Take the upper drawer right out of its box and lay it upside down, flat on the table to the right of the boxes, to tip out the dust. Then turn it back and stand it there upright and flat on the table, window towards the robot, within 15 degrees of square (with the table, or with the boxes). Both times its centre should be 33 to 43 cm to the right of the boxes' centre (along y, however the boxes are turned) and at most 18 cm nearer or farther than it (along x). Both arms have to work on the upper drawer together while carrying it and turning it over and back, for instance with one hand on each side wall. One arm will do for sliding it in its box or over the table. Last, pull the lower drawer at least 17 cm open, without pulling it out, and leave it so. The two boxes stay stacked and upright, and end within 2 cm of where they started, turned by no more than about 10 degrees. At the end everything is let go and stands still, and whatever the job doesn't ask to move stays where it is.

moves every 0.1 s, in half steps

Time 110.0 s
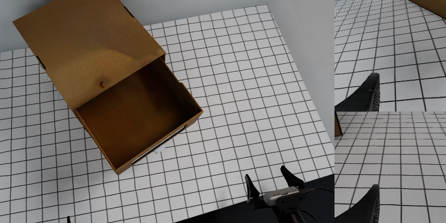C567 R568708293476535591597506523100 L421710258474535590596520520100

R496492501498498500500 L501496502499500496495
R493484502496496499500 L503492503496500493495
R481462512490490498488 L508480508492498482483
R468442521485486494488 L513470515488498474485
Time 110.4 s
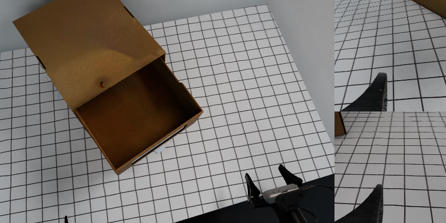C567 R566705293473538588596507526092 L422708259475539589597516520085

R461432532483484494483 L517466523485498470475
R458430539483484492488 L521466526486498466482
R463448532487486493494 L518474521488498472491
R461454534487486493488 L517476523486496472482
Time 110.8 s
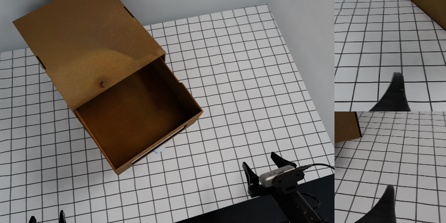C567 R560694299467546582594507534074 L424702263481549585598502520060

R458454539485486492489 L518474527485496470482
R462460536487488493495 L516476527488496472491
R459458540489488493490 L518476529488496472482
R457458543489488493490 L519476533487496470482
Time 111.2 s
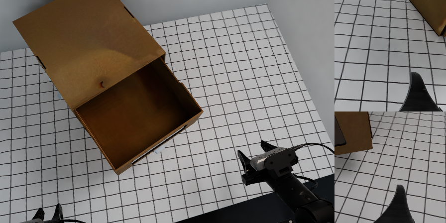C567 R553687305463553576591506540060 L427698267487557581597490523034

R460464538491490496495 L516478529488496474491
R457464541491490496489 L515476532488496474482
R452464546489490493490 L516476535486496474483
R459468540491490494495 L513478532487496476491
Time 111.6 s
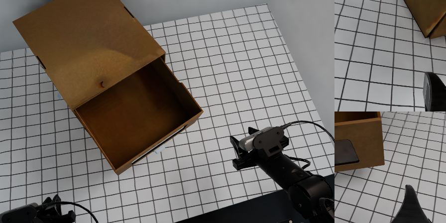C567 R546680312460558571589507545047 L429694273494564576594478526013

R457468541493492494500 L514478534486496474486
R452466546493490494500 L517476539485496470487
R455472541493492494500 L516478535488498474500
R455472542493492494500 L517476539488498472500
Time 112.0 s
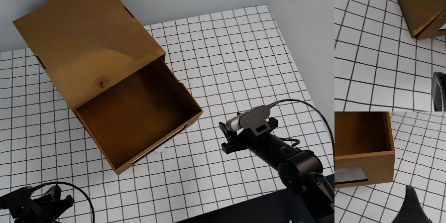C567 R538676319459563566587506549047 L432690279502570572589466530000

R449476547492492492500 L520474546485498470500
R455474541495492495500 L517476541486498472500
R452476544495492495500 L518474545487498470500
R447478547495492495500 L519474550486496466500
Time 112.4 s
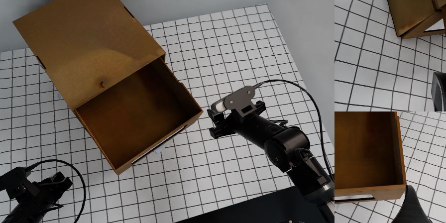C567 R531671326457566562585506552047 L434685286513574566583456533000

R453482542495494495500 L518478544487496470500
R450486543496494493500 L518478544487496468500
R443488548496494493500 L520474546486498466500
R451490542498494493500 L517476541489498469500
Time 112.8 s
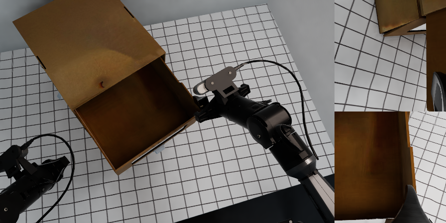C567 R522668334457568559583505555047 L437682294524576560574445539000

R453496542498494493500 L517478539489500469500
R456500539498494493500 L516480537489500470500
R458502537498496493500 L514480536490500473500
R466504531499496494500 L512484528491500477500
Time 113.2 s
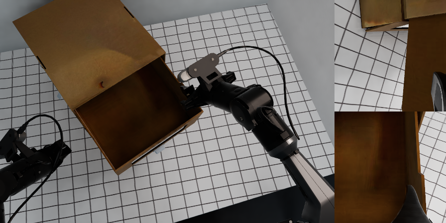C567 R515668340457571556582503558047 L438679300535575556566438542000

R471504526 L511486523493500480500
R476506521 L510488519494500482500
R479504518499498496500 L508490516496500485500
R482504514 L507490514495500486500
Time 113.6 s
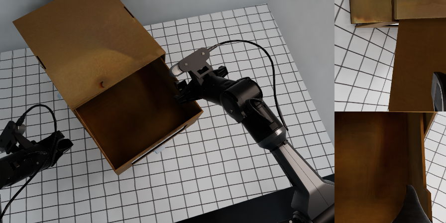C567 R511669344458572556581502559047 L440677304541573554561434544000

R485504513 L505492512497500489500
R485504513 L505492512497500489500
R485504513 L505492512497500489500
R487502511501498496500 L506492510497502489500
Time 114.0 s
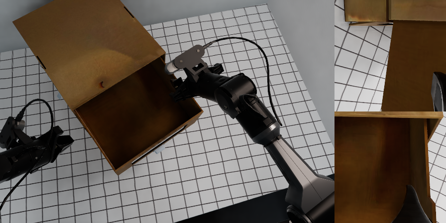C567 R509670345458572555581502559047 L440676306544573553558432545000

R490502508 L502494507498502491500
R495500505 L503496503498500493500
hold
hold
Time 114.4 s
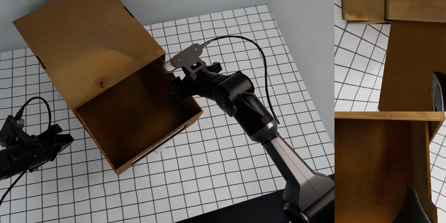C567 R508670346458572555580501559047 L440676306545572553556431546000

hold
hold
hold
hold
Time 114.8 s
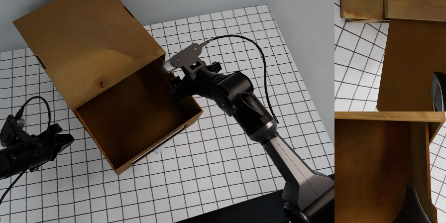C567 R508670346459572555580501560047 L441676306546572552556431546000

hold
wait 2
R497506503 L501504504
R494510507 L504508507
R488518516 L510516519
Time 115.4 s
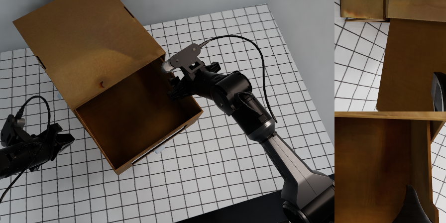C567 R507671347459573554580500560047 L441677306546572552555431547000

R482526524 L515522530
R474528533503502503500 L517528539
R471528536505502503500 L519528542
R471526536505504505500 L515522532
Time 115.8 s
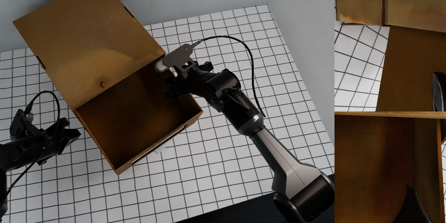C567 R504678351460574554580500559047 L443681312547572551555431547000

R473524535505504505500 L513514524
R478516530505502505460 L509506514
R484510523505502503460 L506502510
R490500514505500503469 L508502510
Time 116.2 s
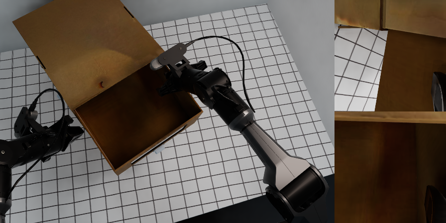C567 R501682355461573555581500558008 L444682313547572551555431547000

R494494509503500503488 L512500511
R487494501 L512500511
R482494498 L510498509
R479496493501498506500 L506496508
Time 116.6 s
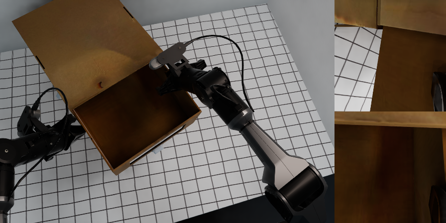C567 R501682355461573556581499559005 L445683314547572551555431547000

R476496488501496506496 L507496506504502501500
R481496485501496506496 L510496502
R486496482501496504496 L513496497
R497496470497496503496 L522494485502502499500
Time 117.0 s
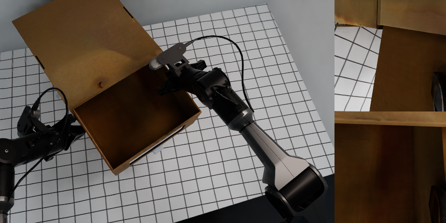C567 R501682355461573555581500558005 L445683314547572551554431548000

R506492458496496501496 L532492471501504496500
R518482445489494495496 L546480456499504494500
R526470434483494492496 L554466445498506493500
R534468426483494492496 L563462435498506491500
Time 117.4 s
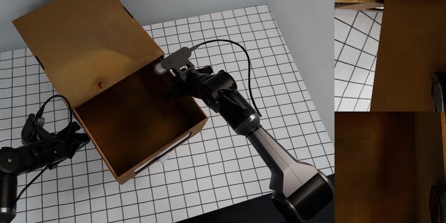C567 R506680348464579550582500558004 L450681307549572549553431549000

R536466420489494495496 L567462430498508491500
R521474439494494501496 L549474450499506494500
R523488438495494503496 L550484448498506493500
R529496431497494503496 L555490441498506491500
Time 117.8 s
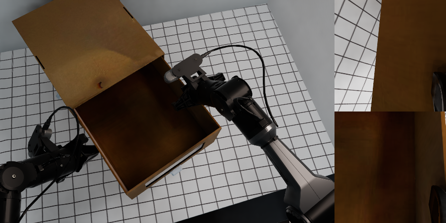C567 R513677339467582547581500558004 L458678298553572545552430550000

R526496436499494504496 L553492445498506493500
R526492436501494506496 L553490443499506494500
R529492433502494507496 L556488440499504494500
R529492433502494507496 L553490441500504492500
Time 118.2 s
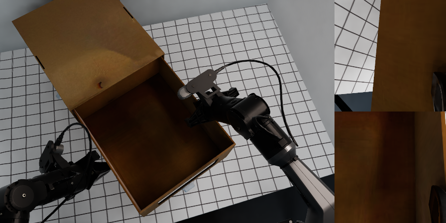C567 R521677329467582546581500558004 L465678288556572541551431551000

R538498437501498506496 L558494448498506491500
R545502443501500506496 L562498457498510491500
R538502454501500506496 L553498470499508494500
R542512471501504506496 L553504494501508494500
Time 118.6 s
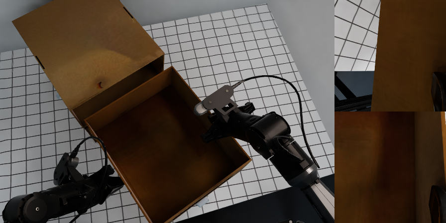C567 R530679320468583546582499557004 L474679280561572534552432551000

R553520484501508506496 L556512514503510495500
R554522490501510506496 L556518522503510497500
R557526493502512507496 L558524531505512497500
R563526497504514507496 L561524536506514499500
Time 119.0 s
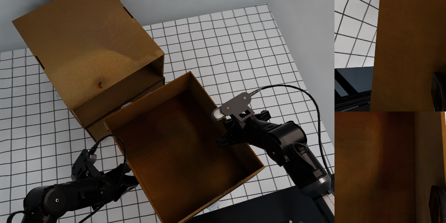C567 R541684318472584546586500552004 L482684282564572528555432549000

R563524497504516507496 L561524537508514500500
R563526497504516507496 L563524538508516500500
R565528495504516507496 L563526538508516500500
R567530496505518505496 L567528539508518500500
